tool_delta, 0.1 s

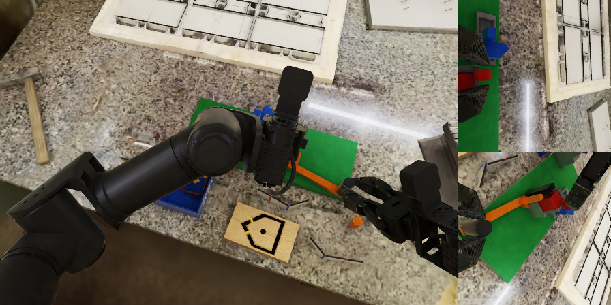R 255 703 255, -37 67 64, 87 0 50, 22. L 123 661 382, 23 74 64, 95 -1 -33, 28. Camera 796, 0 90 43, 100 0 0

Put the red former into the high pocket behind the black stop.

R499499501501500500478 L497499501500499500501
